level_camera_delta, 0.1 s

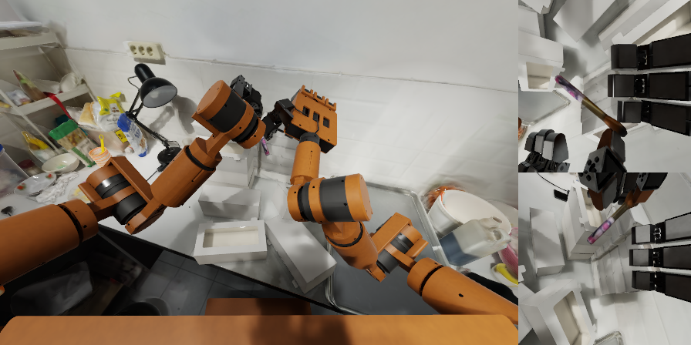R 51 296 474, -53 83 19, -77 -38 -51, 56, tips -133 -50 134, -157 -113 131, -133 -141 129, -111 -168 117. L -13 301 567, 77 63 9, -62 72 31, 12, tips -135 67 122, -119 92 118, -83 105 113, -60 128 102. Base. Head 0 45. Camera 708, 0 70 72, 100 0 0

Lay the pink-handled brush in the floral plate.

R512490494501500500499t500500500i500500500m500500500r500500500 L500500500500500500499t500500500i500500500m500500500r500500500 B500500500 E500500
